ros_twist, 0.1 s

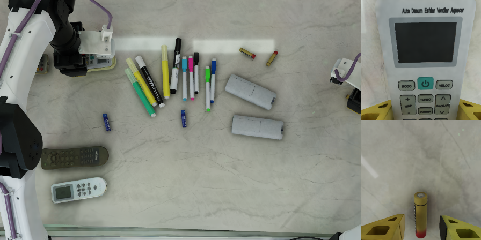R 367 -419 21, -2 0 -100, 85 -53 -1, 28. L 461 253 46, -3 1 -100, -99 -11 3, 44. Camera 151 -1 847, 20 1 -98, 0 -100 -1

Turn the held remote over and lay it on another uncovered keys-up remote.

right_twist: {linear: {x: -0.001, y: 0.006, z: 0.000}, angular: {x: 0.00, y: 0.00, z: 0.00}}
right_gripper: {position: 0.028}
left_twist: {linear: {x: 0.002, y: 0.002, z: -0.025}, angular: {x: 0.00, y: 0.00, z: 0.00}}
left_gripper: {position: 0.033}
